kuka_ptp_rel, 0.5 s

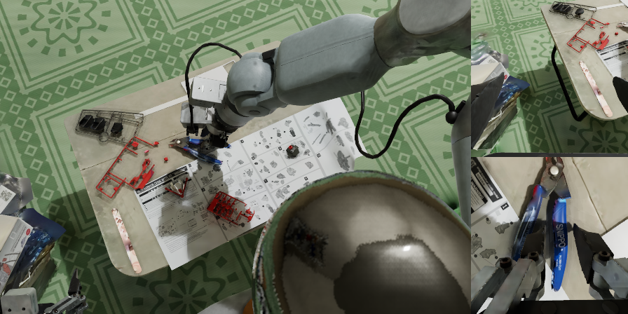R joints 35 73 -106 85 94 -25 -3, 487 7 14, 13 32 -94, 92 -39 0, 25. L joints 122 -66 -71 -136 -35 27 25, 291 333 176, 77 -22 -60, -25 -97 3, 92. Camera 55 85 1160, 31 -11 -94, -33 -94 0

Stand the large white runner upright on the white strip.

R: PTP_REL {A1 1.92, A2 -1.18, A3 0.30, A4 1.97, A5 1.19, A6 -1.05, A7 0.60}
R: GRIP(25.6)
